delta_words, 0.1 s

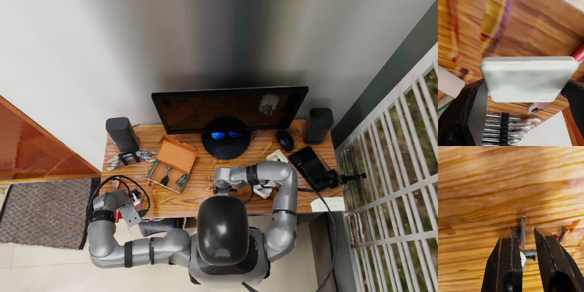R -3 1063 263, 1 100 -1, -99 1 16, 15. L -343 1031 222, -10 97 21, -89 1 -46, 64. Camera 1092, -2 92 39, 100 2 0

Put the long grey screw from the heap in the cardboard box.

R down 14 away 1 tipaway 0 close 1 L right 0 close 40
